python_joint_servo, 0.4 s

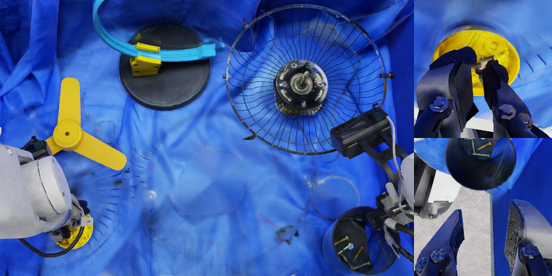R joints -101 84 91 -129 65 -6 32, 291 -249 254, 0 0 -100, 43 -90 1, 35. L joints -26 -76 77 -104 -99 15 -3, 322 236 35, 0 0 -100, 34 -94 0, 5. Camera 186 4 1022, 27 -1 -96, -3 -100 0
right.servo_j([-1.771, 1.470, 1.596, -2.248, 1.127, -0.104, 0.555])
right.gripper.move(0.035)
left.servo_j([-0.460, -1.327, 1.344, -1.809, -1.723, 0.260, -0.044])
left.gripper.move(0.005)

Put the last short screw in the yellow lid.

left.servo_j([-0.430, -1.329, 1.342, -1.784, -1.718, 0.252, -0.038])
left.gripper.move(0.000)
